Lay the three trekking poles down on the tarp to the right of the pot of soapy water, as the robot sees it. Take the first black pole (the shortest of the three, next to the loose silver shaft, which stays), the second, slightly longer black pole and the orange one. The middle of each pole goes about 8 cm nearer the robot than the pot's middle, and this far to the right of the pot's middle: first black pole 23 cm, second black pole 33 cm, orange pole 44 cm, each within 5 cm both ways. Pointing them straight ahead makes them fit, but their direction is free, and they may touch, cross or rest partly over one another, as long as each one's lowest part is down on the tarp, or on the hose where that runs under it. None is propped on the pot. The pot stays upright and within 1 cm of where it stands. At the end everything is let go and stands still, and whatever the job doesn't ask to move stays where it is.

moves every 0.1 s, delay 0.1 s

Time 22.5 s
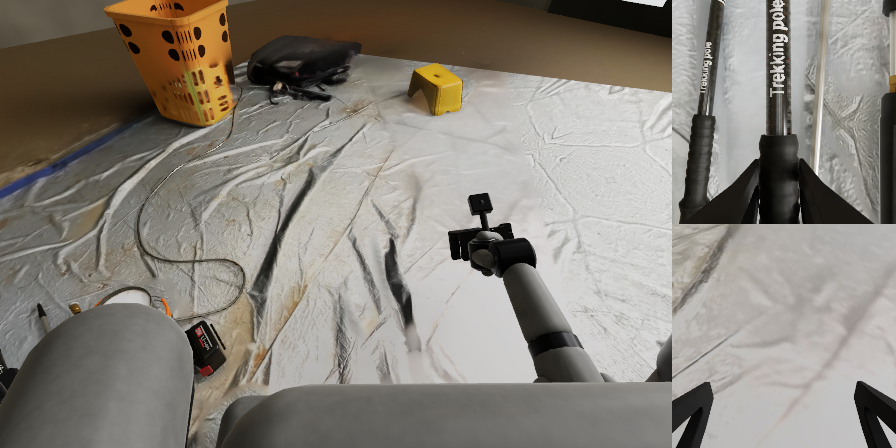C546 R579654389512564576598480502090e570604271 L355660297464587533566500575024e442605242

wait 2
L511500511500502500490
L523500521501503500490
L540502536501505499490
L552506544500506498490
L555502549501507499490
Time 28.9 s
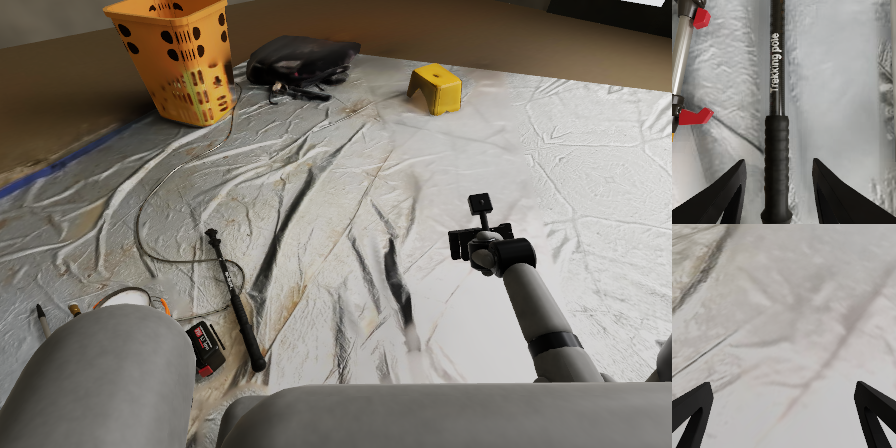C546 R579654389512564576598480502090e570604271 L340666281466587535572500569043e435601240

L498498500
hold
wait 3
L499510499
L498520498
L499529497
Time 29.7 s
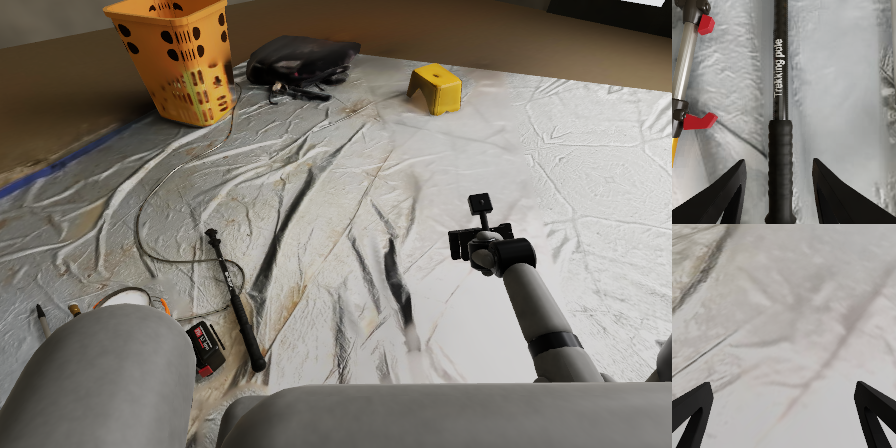C546 R579654389512564576598480502090e570604271 L339667280465587536572500569043e435601241

L500532502
L498527504
L498523504
L497515505
L498510505
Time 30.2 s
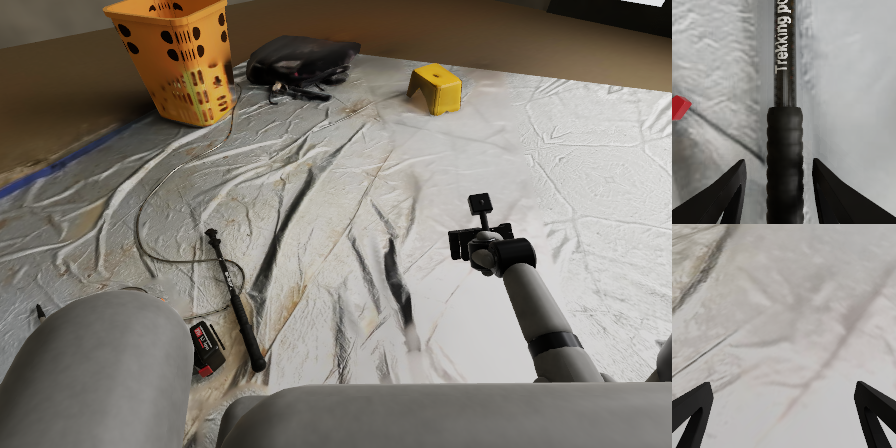C546 R579654389512564576598480502090e570604271 L340681279467587536572499569043e432599246

L497504503500500501460
L498501503500500501460
L499500502500500501472
L499500502500500501477
L500502502500500500477
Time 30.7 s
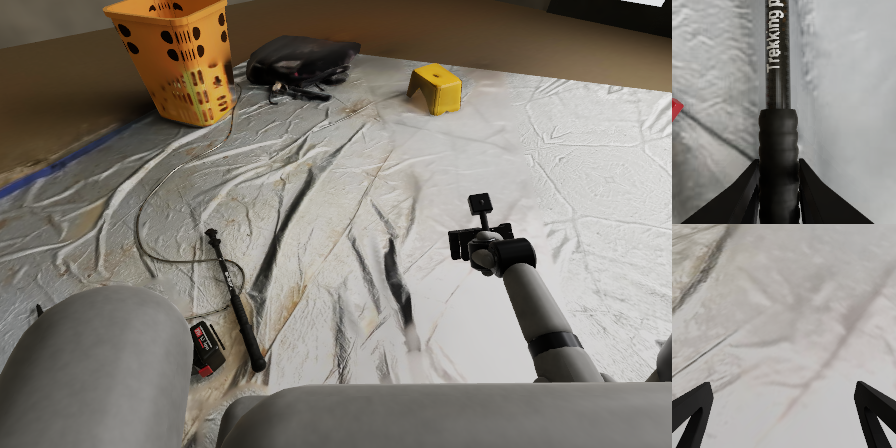C546 R579654389512564576598480502090e570604271 L339683280466587537572499569024e431598248

L500502502500500500477
L499491502
L499482502
L499467503
L499457501
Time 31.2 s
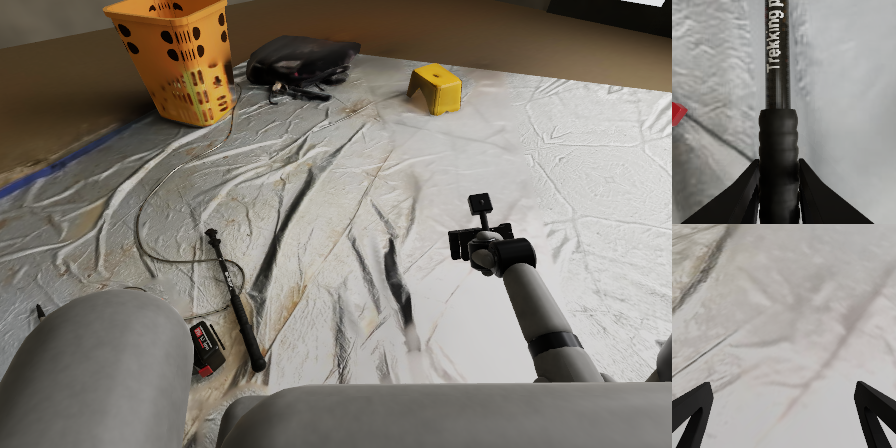C546 R579654389512564576598480502090e570604271 L339678281466587536572499569024e432599246

L501453509
L502456515
L501475512
L499491504
L499498499
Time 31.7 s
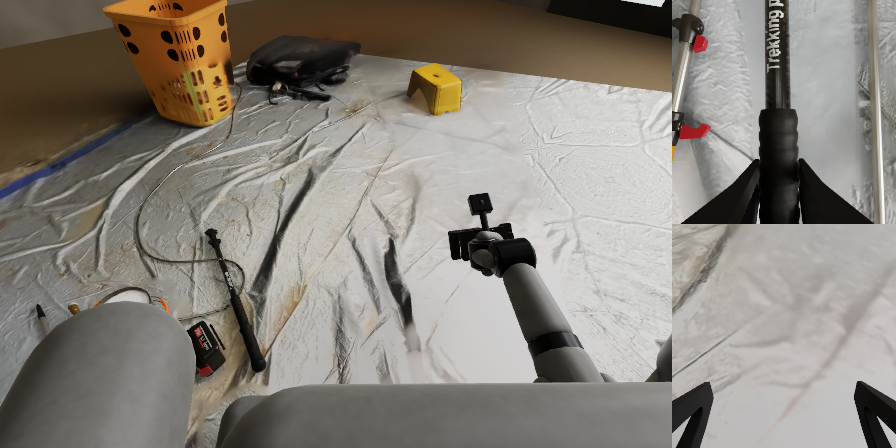C546 R579654389512564576598480502090e570604271 L340660286466587536572499569024e434600241

L499500497
L498499498
L499499499
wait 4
L510500510
L521500520500501501490
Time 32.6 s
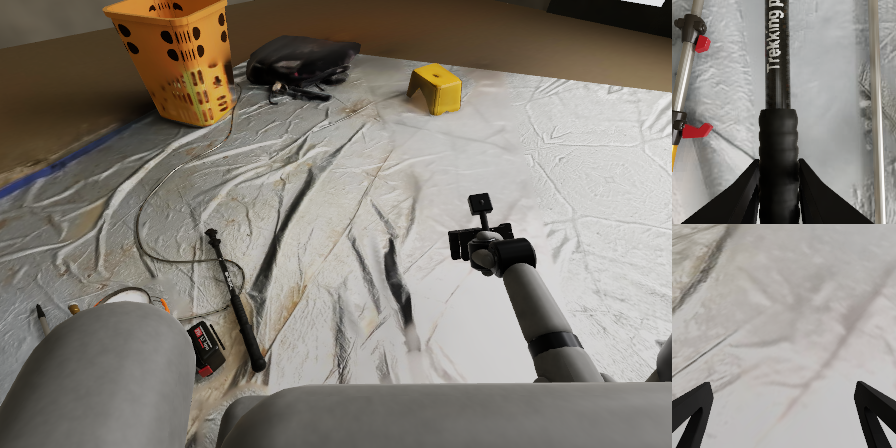C546 R579654390512564576598480502090e570604271 L340659285466587536572499569024e435601241

L537502535500503500490
L546505542500503500490
L551504547500504499490
L550502547500503500490
L550501547501503500490
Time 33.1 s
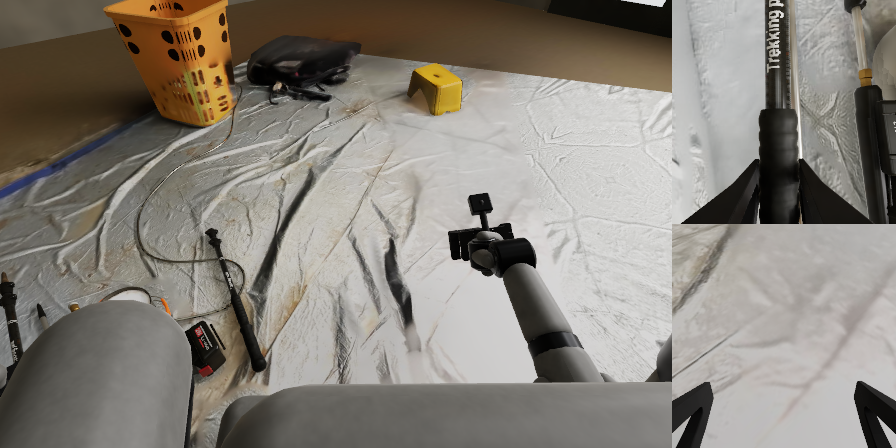C546 R579654389512564576598480502090e570604271 L360659303468587537576500565024e445606244

L551501547501503500490
L552502546500504500490
L552501546501504500490
L552500545501503501490
L553501544501503500490
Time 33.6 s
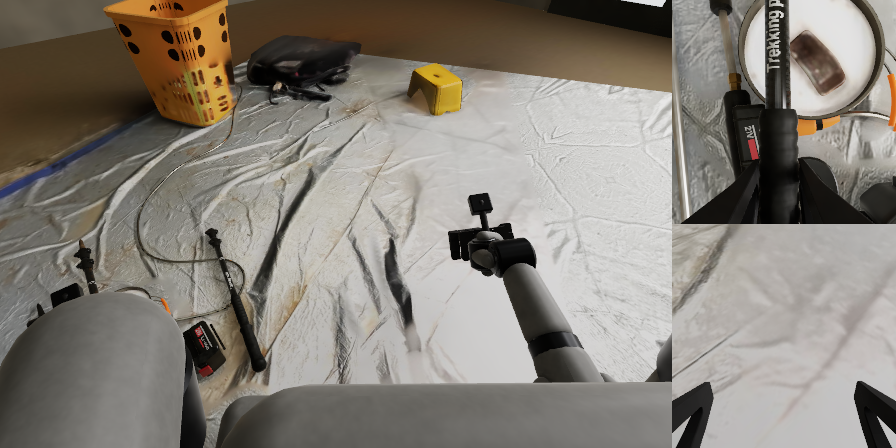C546 R579654389512564576598480502090e570604271 L385660325471587539580500560024e457610252

L555502545501503500490
L554501544501503500490
L556501544501504500490
L555502544501504500490
L557504542501504500490
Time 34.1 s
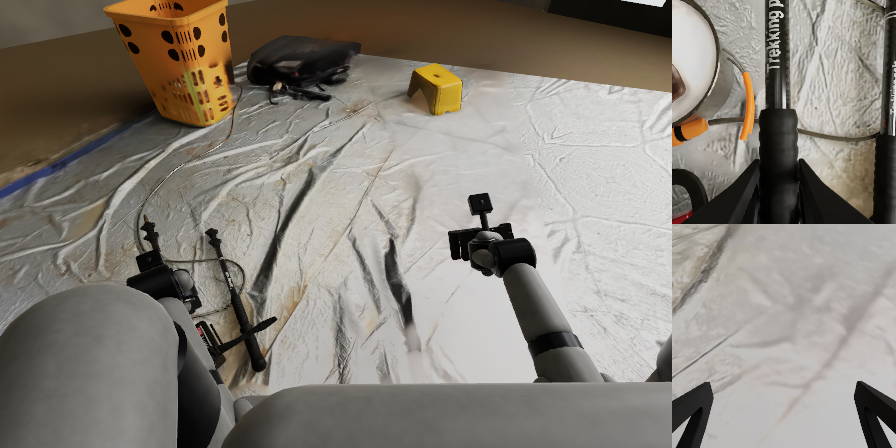C546 R579654389512564576598480502090e570604271 L412661346473587541584500554024e471610262

L558505540501503500490
L560504540501503500490
L560503541501504500490
L561510538501504499490
L559516533501504500490e532482524
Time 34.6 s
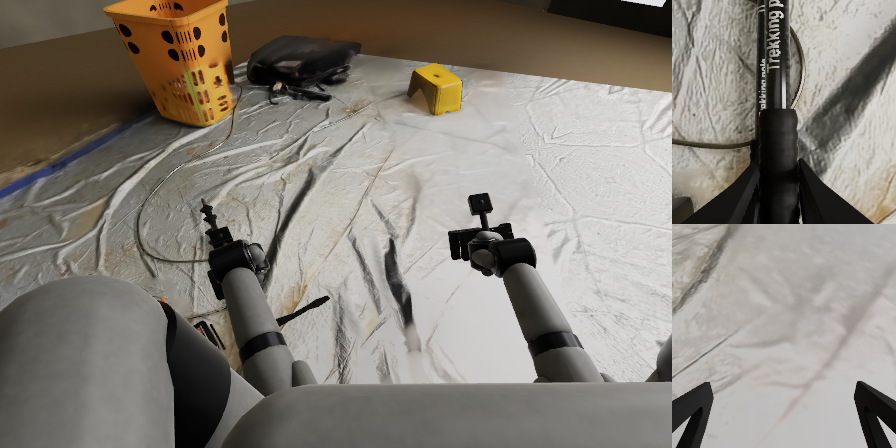C546 R579654389512564576598480502090e570604271 L440665364475587543587500549024e483606272

L545530518e525486517
L535540508502502497490
L515535501
L506525500
L502506508501500501521
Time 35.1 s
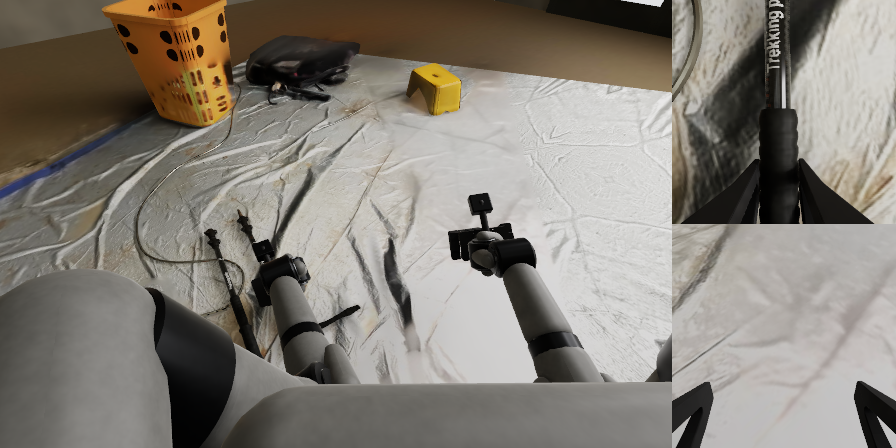C546 R579654389512564576598480502090e570604271 L456682368477587543589500546024e490601278

L502498508501500501521e502496506
L503499504501500500518
L504501501
L506501501
L506501501
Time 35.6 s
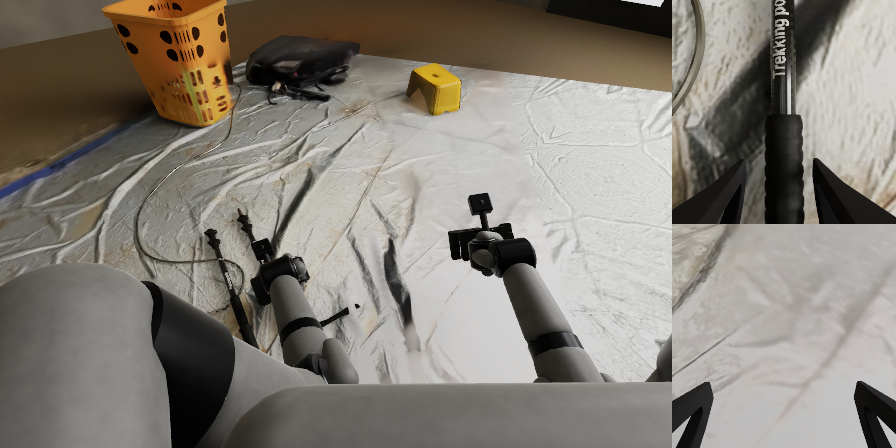C546 R579654389512564576598480502090e570604271 L455682370476586544588501547043e489600280

L504501501
L502501500
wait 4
L497489502498500499500
L493476503497501499500
L483458505497501498500
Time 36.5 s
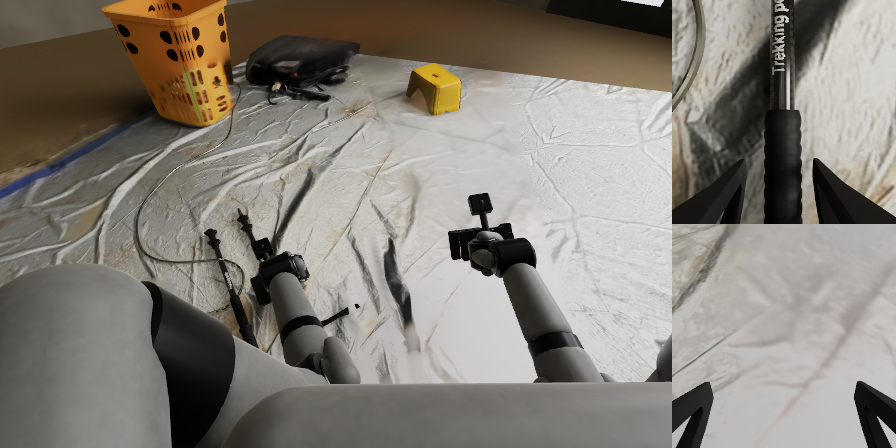C546 R579654389512564576598480502090e570604271 L455680370477588542588501547043e489600280

L476447504496500497500
L459453494496499499500
L448460486498500500500
L440479472499499501500
L438494464
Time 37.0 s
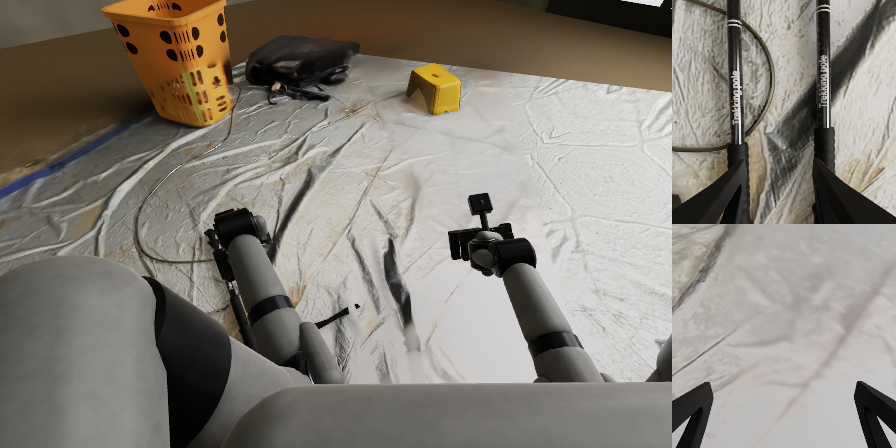C546 R579654389512564576598480502090e570604271 L439657367482591538589499547043e483602279

L439504455499499502500
L441505453499499502500
L444504452500499502500
L446502452500499501500
L449504448500499501500
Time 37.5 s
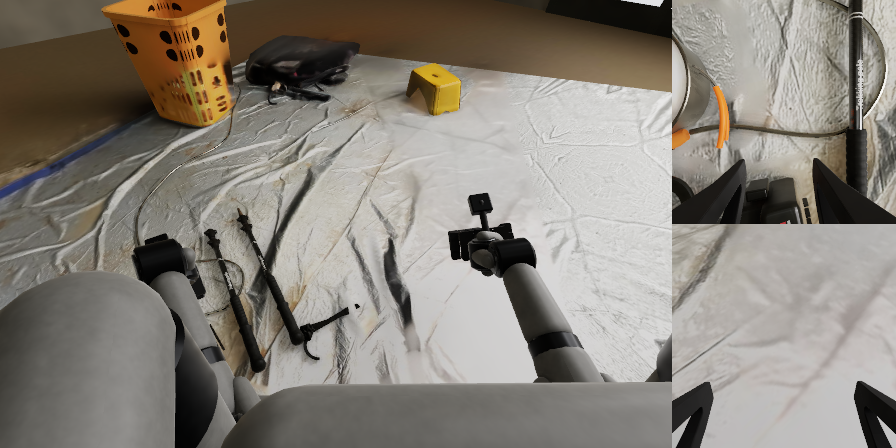C546 R579654389512564576598480502090e570604271 L411656346480590539588499548043e467609264

L451504447e478506463
L454504446500499502500
L455504445
L459504445500499501500
L460504443
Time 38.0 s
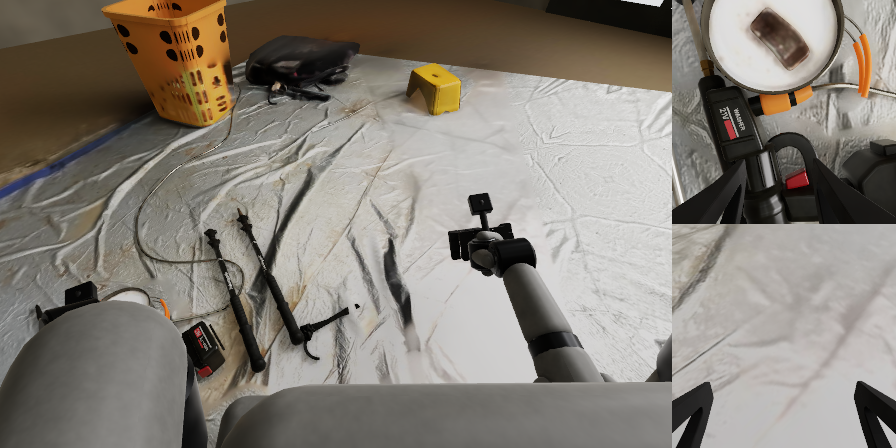C546 R579654389512564576598480502090e570604271 L387658319477589539586500551043e457610246

L462504442500500501500
L463505441501500501500
L467509438
L468509437499499500500
L470507438500499501500
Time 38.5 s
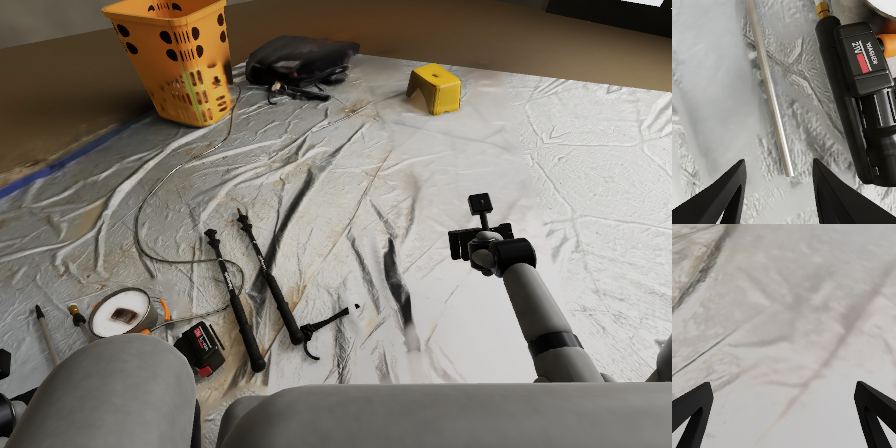C546 R579654389512564576598480502090e570604271 L369659289476588541586500552043e453608229

L471506438
L473508436500499500500
L473507435
L474506436500499500500
L475506436
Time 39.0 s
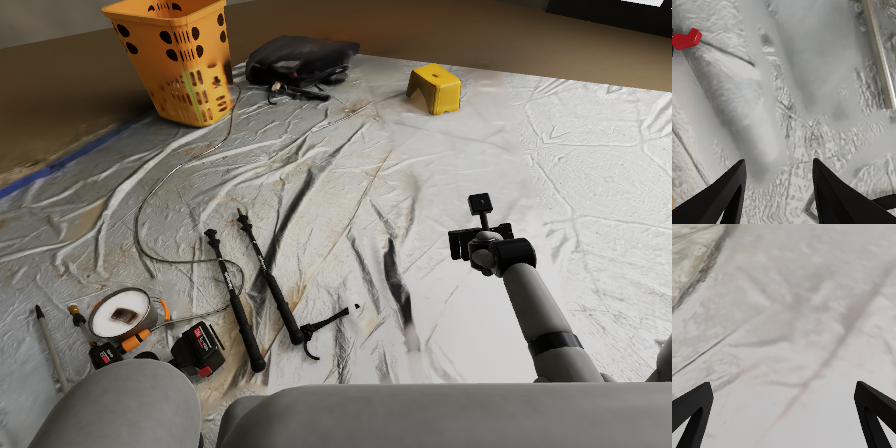C546 R579654389512564576598480502090e570604271 L355663257474587541585500553043e452604218

L476506437500499500500
L477505438501498500500e486493497
L481503451e487496503
L486503464
L491500489
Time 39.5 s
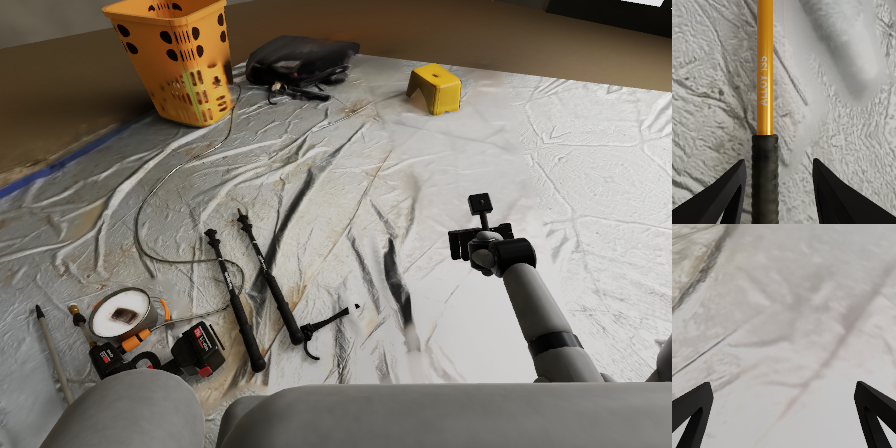C546 R579654390512564576598480502090e570604271 L346666225473588540583500556043e446600214

L494497501
L497498503
L497498503
L497498504
L498499503
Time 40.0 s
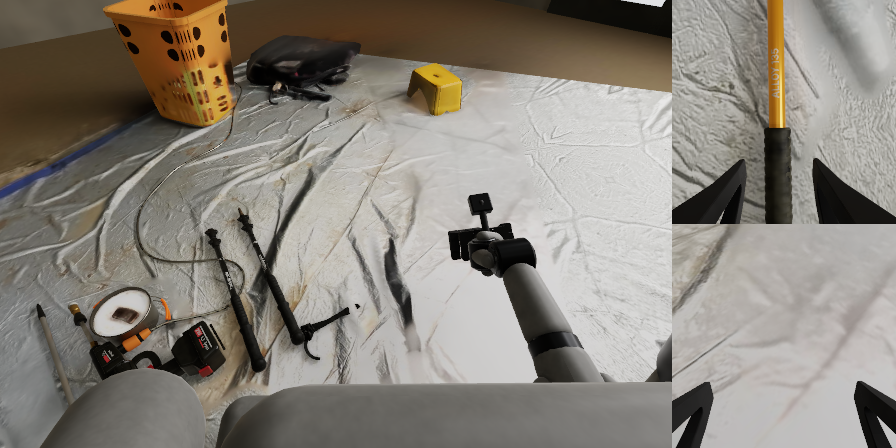C546 R579654389512564576598480502090e570604271 L344666224473587540583500555043e444599214

hold
hold
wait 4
L499510499500499501505
L498519499500499501505
L498528499
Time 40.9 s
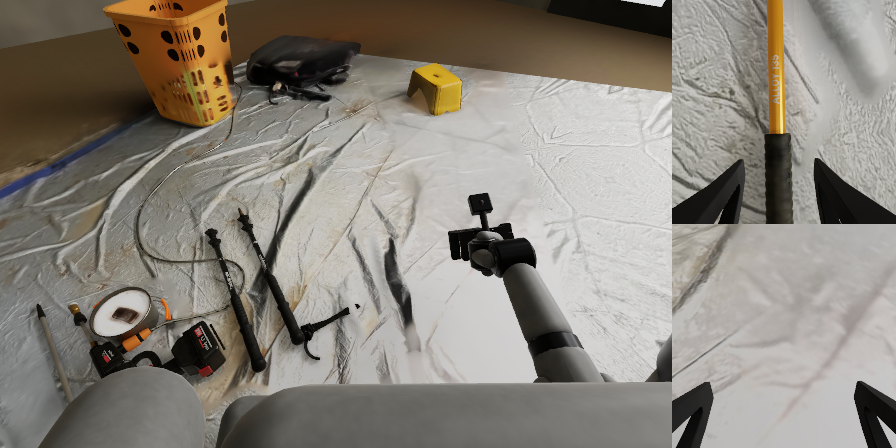C546 R579654389512564576598480502090e570604271 L344667224473587542583500555045e443599216

L498533501500498501500
L497529501e487502520
L498525501e486500519
L498518501
L498512501
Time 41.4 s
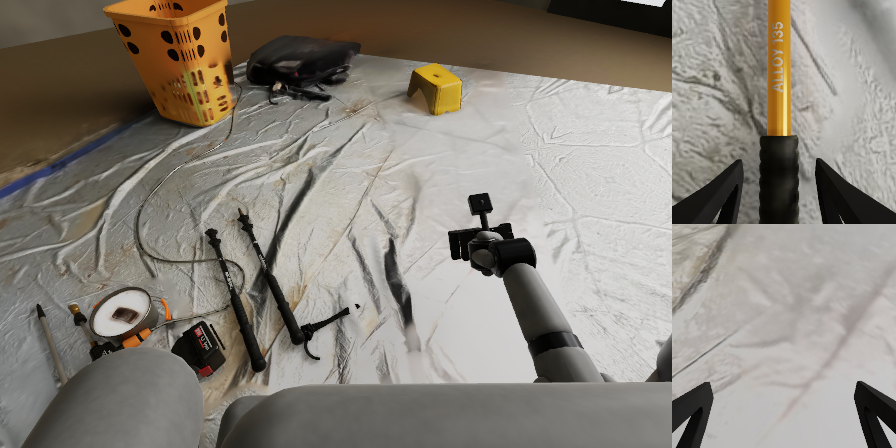C546 R579654389512564576598480502090e570604271 L343681224472586542582499557047e438599223

L498506500499500500460
L499504500499500500460
L499502500499500500468
L500502499499500501474
L500502499499500501474
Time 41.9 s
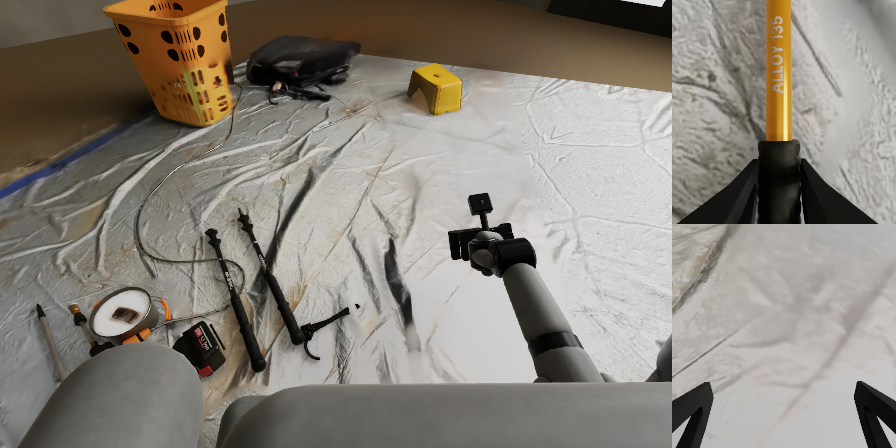C546 R579654389512564576598480502090e570604271 L343682225472586542583499556026e435598224

L501503499499499500474
L500493499
L500484499
L500467499
L502457499
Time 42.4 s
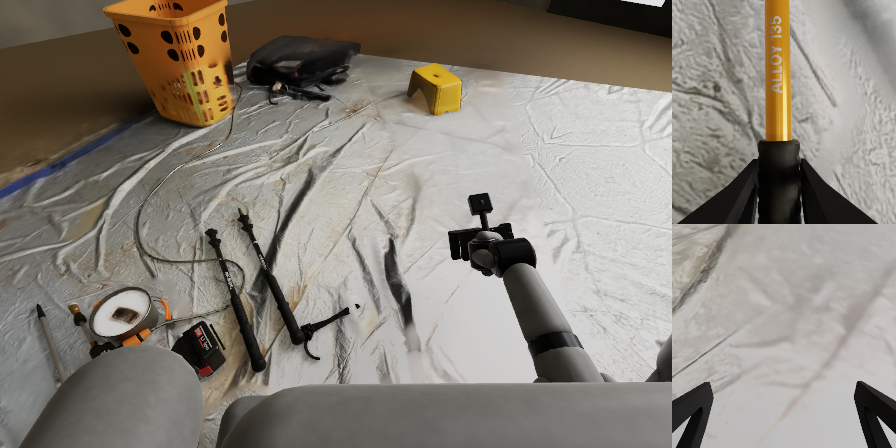C546 R579654389512564576598480502090e570604271 L342678226471586541582500557026e438599223

L503455507
L505457514
L504475509
L502493501e504504504
L503502495e502504505
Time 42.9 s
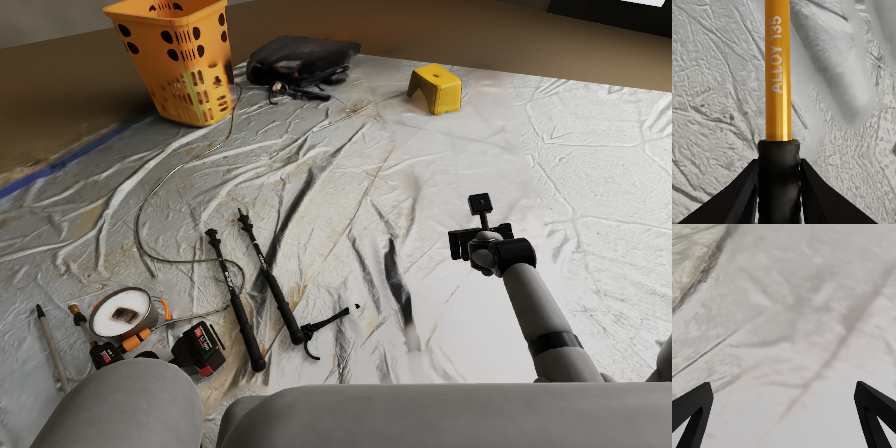C546 R579654389512564576598480502090e570604271 L342659231471586541583501556026e446600218

L501501498
hold
L499499502
L499499501
hold
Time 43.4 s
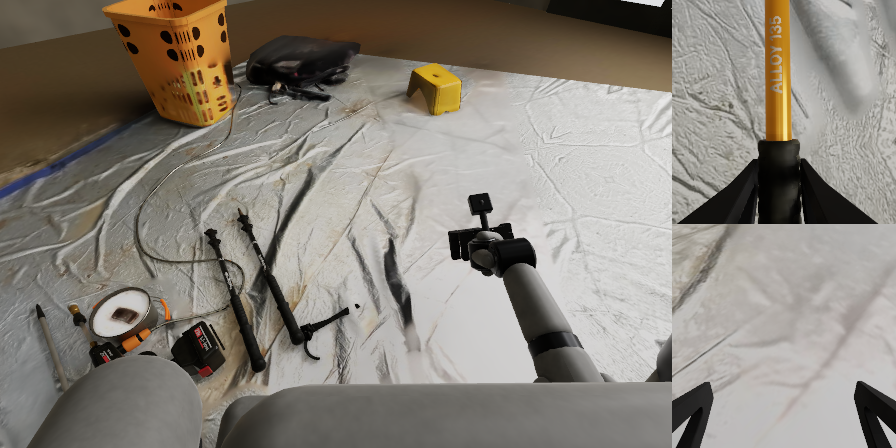C546 R579654389512564576598480502090e570604271 L344660229471587540582501557026e446601219

hold
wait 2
L506500515
L511500530
L520502551501502499490
L527505561
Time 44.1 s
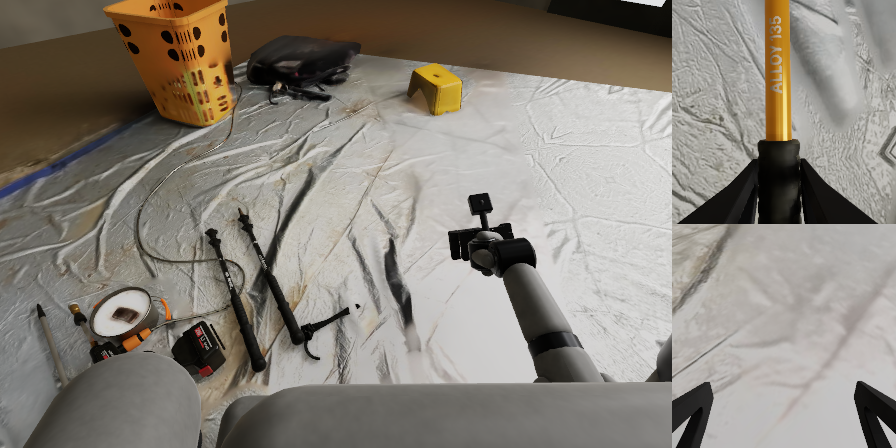C546 R579654390512564576598480502090e570604271 L346658237471587541582500557026e449603221

L530504564
L530503563501500499490
L532503562
L533502561500501499490
L534502562
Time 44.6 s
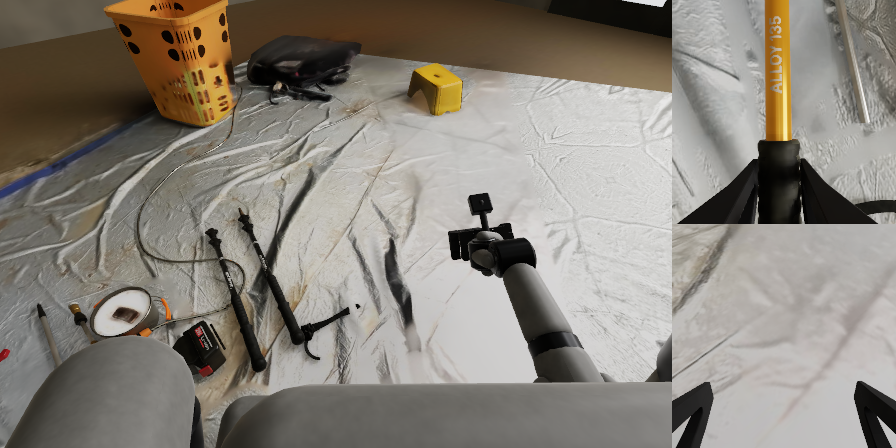C546 R579654389512564576598480502090e570604271 L361659270475587543584497554026e457608230

L535502562501501500490
L537501560502501499490
L538501558
L539501558501500499490
L541501559
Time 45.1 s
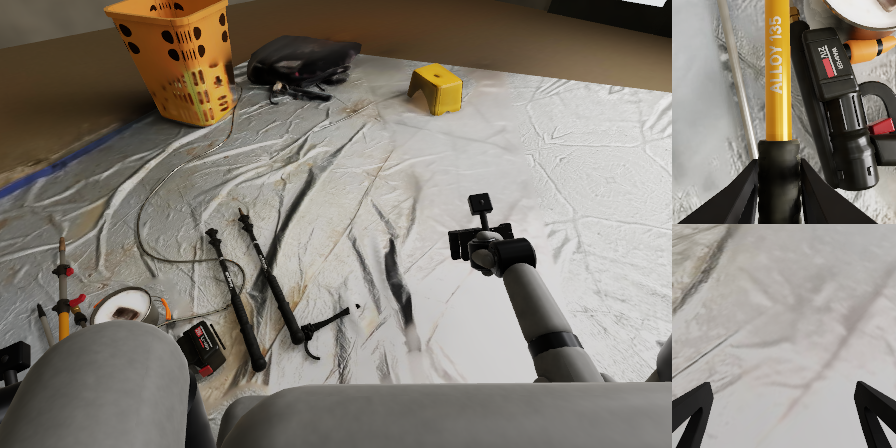C546 R579654389512564576598480502090e570604271 L379660300479587545585494552026e464611241

L543500557501501499490
L545500556
L547500554502500499490
L549500554502500498490
L551501551502501498490
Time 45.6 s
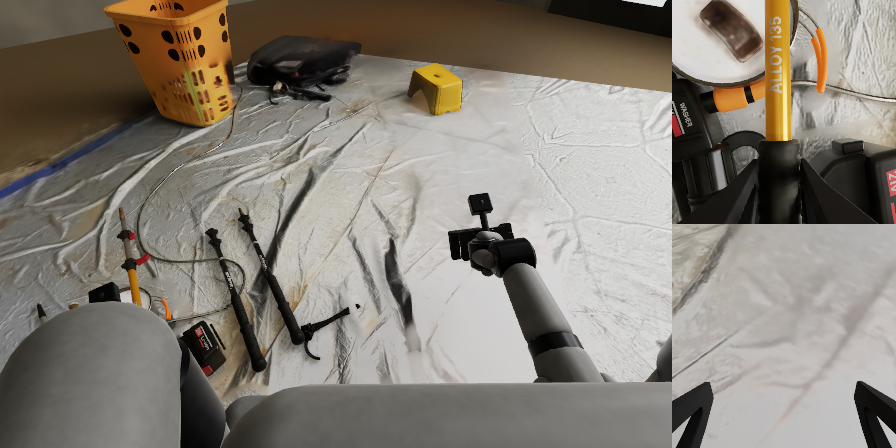C546 R579654389512564576598480502090e570604271 L401661328481587546586492550026e474611255

L553502550
L556504547501501498490
L558502547502501497490
L560501545502501497490
L561501543502501498490
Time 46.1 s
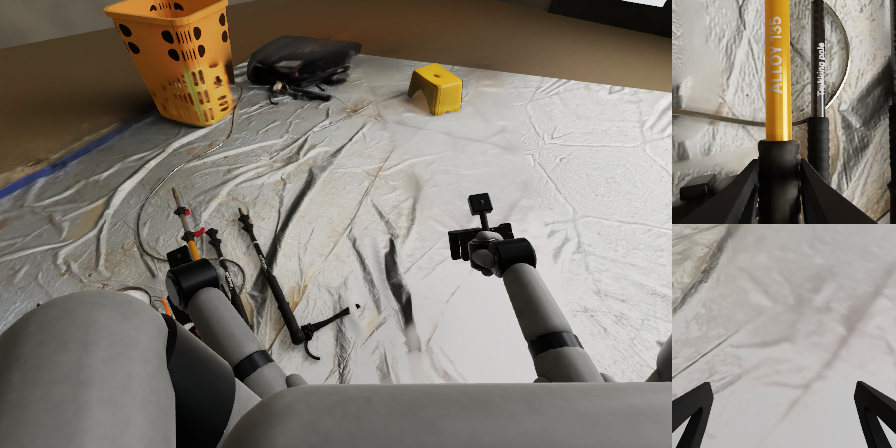C546 R579654389512564576598480502090e570604271 L428663351485587548587488548026e487607268

L564501540502501498490
L566501538502501497490e520488513
L567502535502501497490e515490510
L566502532502502498490
L567506528501501498490
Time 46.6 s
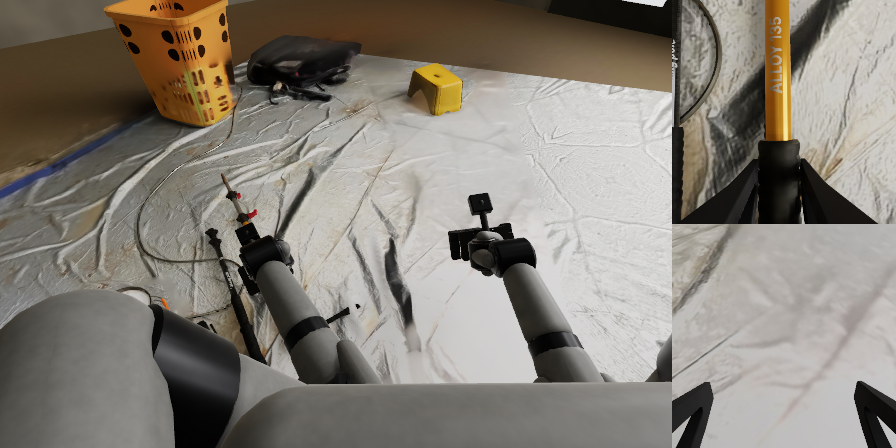C546 R579654389512564576598480502090e570604271 L458665369489586550587484547026e498600275

L571509527502501497490
L556524515502501497490e500497507
L538536505e488504504
L512536498
L501526498
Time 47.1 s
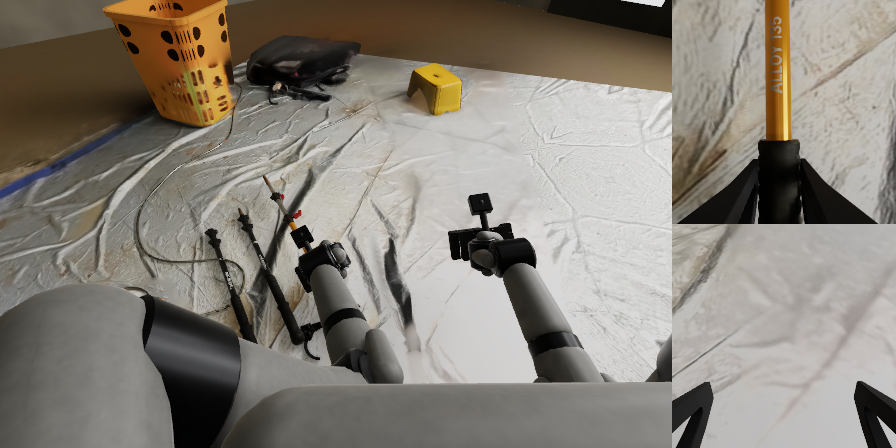C546 R579654389512564576598480502090e570604271 L485678377494585552587479545027e501596280

L500506506501500501518
L501499505501501500518
L502499502500501500517
L502501500
L503500500
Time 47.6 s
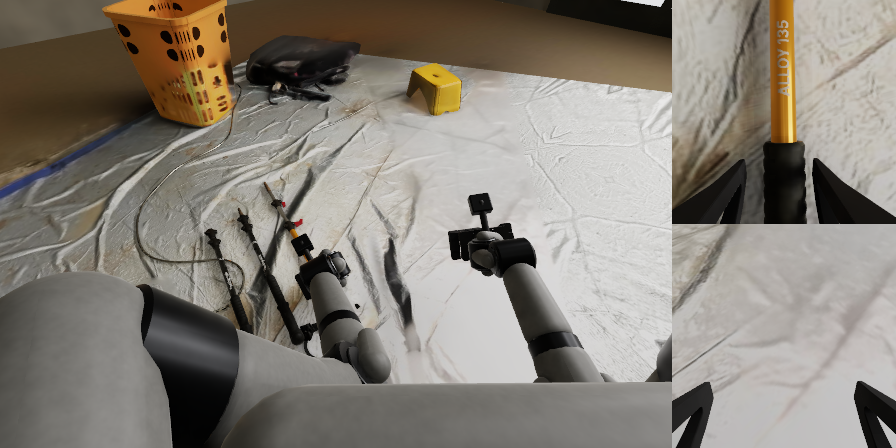C546 R579654389512564576598480502090e570604271 L484682377492585553587480545043e498596282

L503501500
L503502498
L502501499
L502502499
L502501501
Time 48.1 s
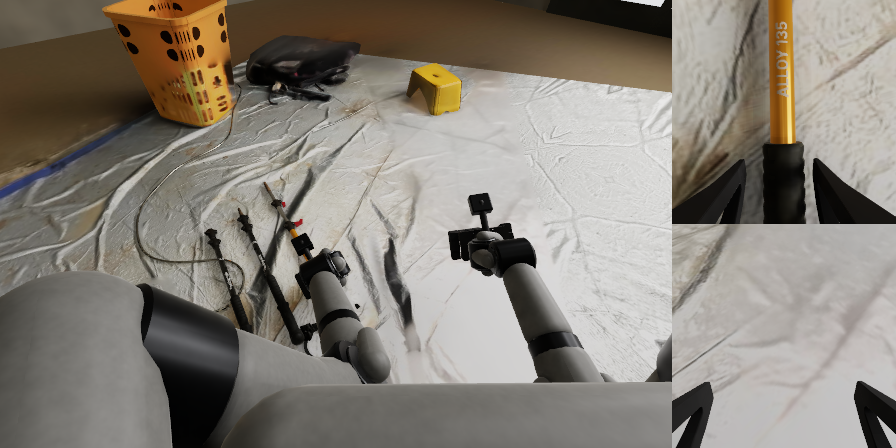C546 R579654389512564576598480502090e570604271 L484682377493585552587480545043e499596282

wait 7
L498491498
L497480498
L493464497499499501500
L491456494497499501500
L486452496494499502500e504500498
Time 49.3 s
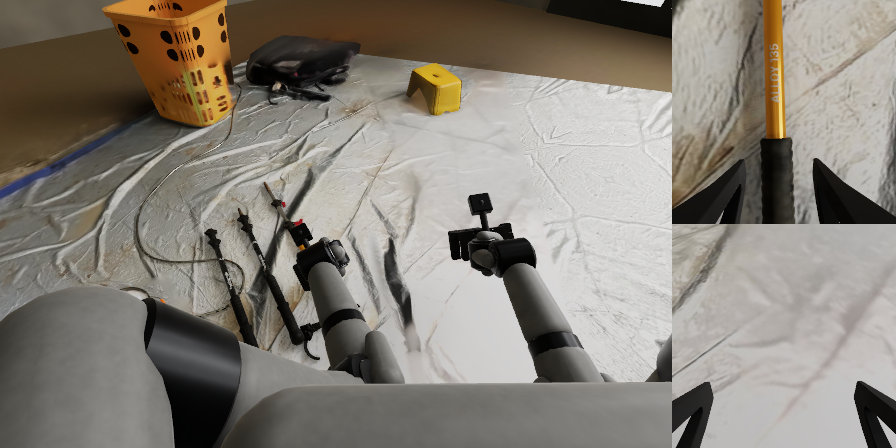C546 R579654389512564576598480502090e570604271 L483670377493586551588480544043e502596279

L483453497491500504500e500495509
L485462500493501504500
L486466505496500504500
L493483502
L495493502
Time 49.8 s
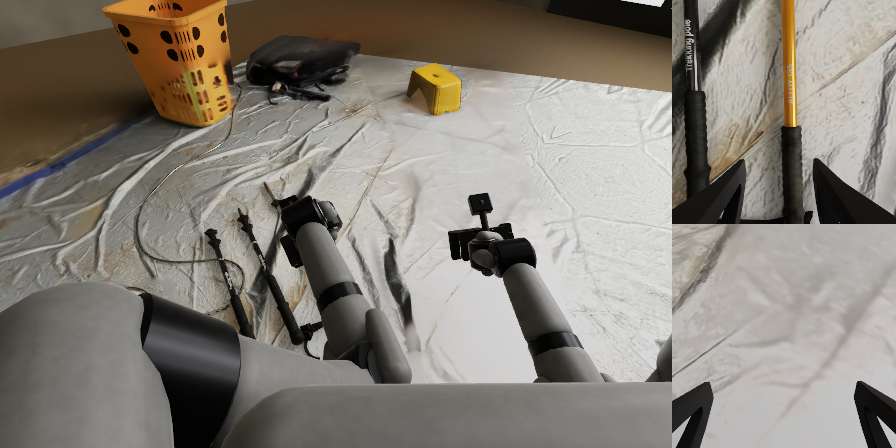C546 R579654389512564576598480502090e570604271 L478652375491591541589489545043e503594281

L497499500
L497499499
L497500499
L496500499
L498500499
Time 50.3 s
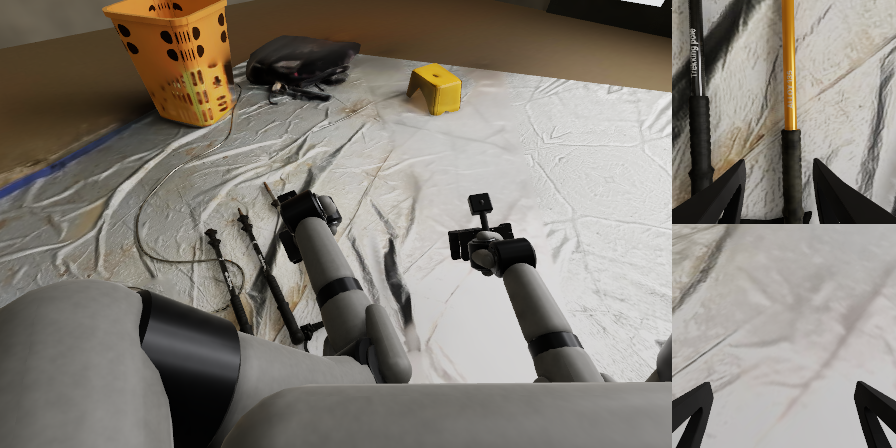C546 R579654389512564576598480502090e570604271 L478651376490591541589490545043e503594282

hold
hold
L500502499
L500502499
hold
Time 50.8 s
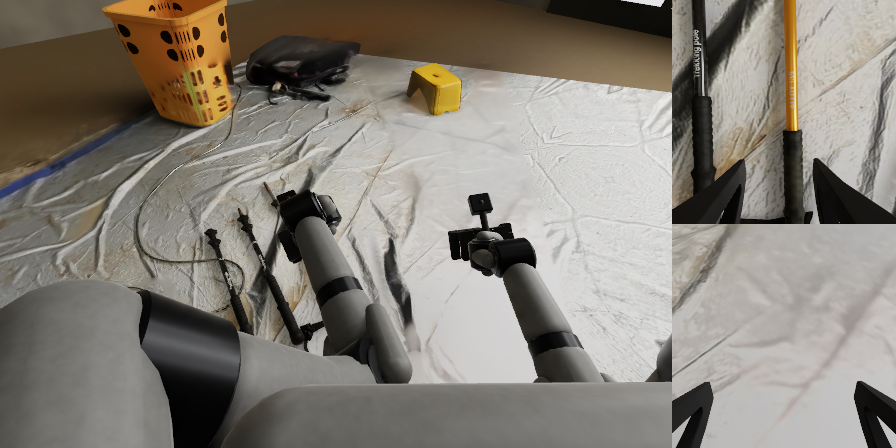C546 R579654389512564576598480502090e570604271 L477650376489591541589490545043e503594282

hold
hold
hold
hold
hold
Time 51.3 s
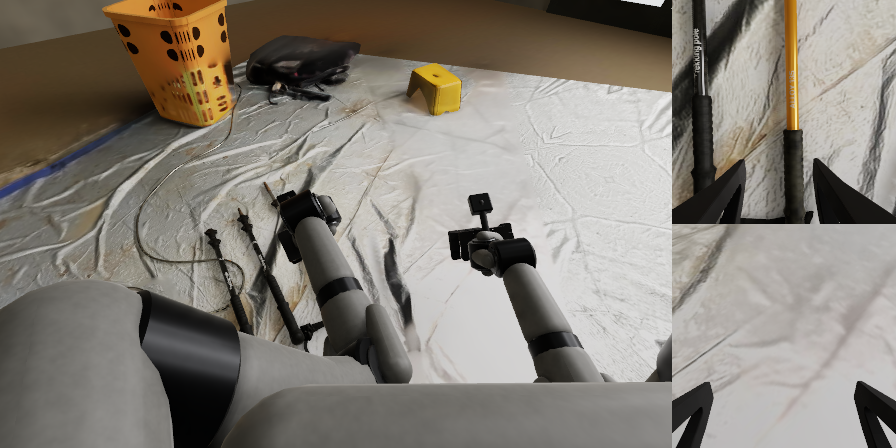C546 R579654389512564576598480502090e570604271 L477650376489591541589490545043e503594282

hold
hold
hold
hold
hold
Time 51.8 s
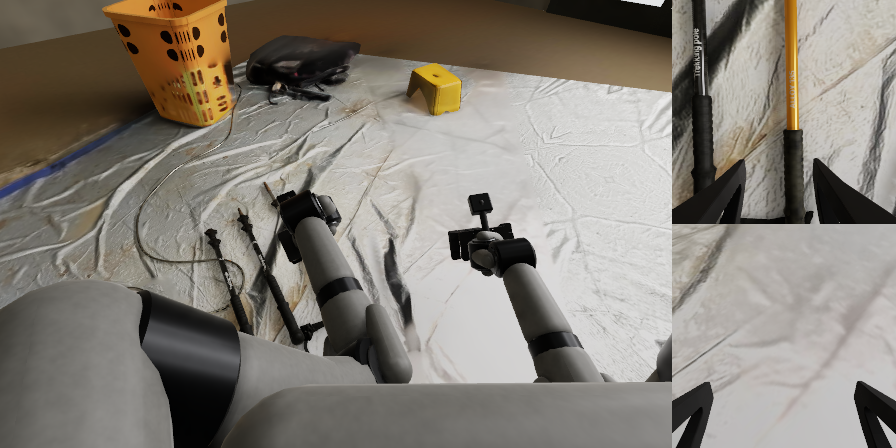C546 R579654389512564576598480502090e570604271 L477650376489591541589490545043e503594282

done
